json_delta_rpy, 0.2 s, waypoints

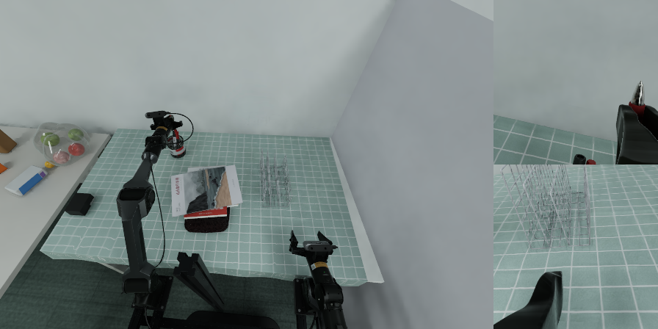R 176 -277 125, 93 8 -35, 5 -99 -10, 100. L 678 333 239, 97 4 -23, 7 -99 14, 10. Camera -113 -39 904, 62 0 -79, 3 -100 3

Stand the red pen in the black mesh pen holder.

{"right": {"position": {"x": 0.0, "y": -0.1, "z": -0.1}}, "left": {"position": {"x": 15.2, "y": -3.1, "z": -27.9}, "rotation": {"roll": 6.0, "pitch": 1.5, "yaw": -1.1}, "grip": 0.00}}
